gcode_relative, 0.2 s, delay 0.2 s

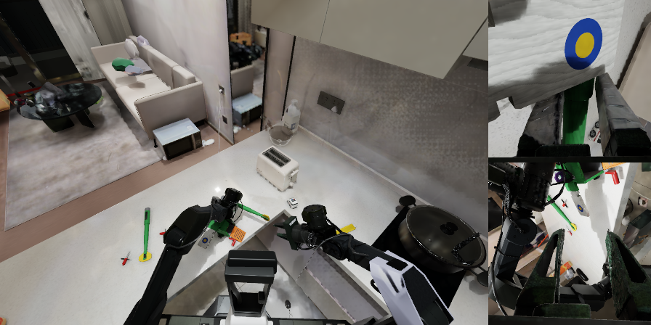R 298 -105 252, 40 67 -62, -58 -34 -74, 32. L 519 74 78, 69 -12 -72, 67 -27 69, 26. Camera -50 2 966, 70 3 -72, 4 -100 0

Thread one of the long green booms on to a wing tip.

T1 G91 G1 X0.0 Y0.0 Z0.0 A0.0 B0.0 C0.0 S32.5
T2 G91 G1 X-0.5 Y0.3 Z0.4 A1.2 B0.3 C1.4 S13.0
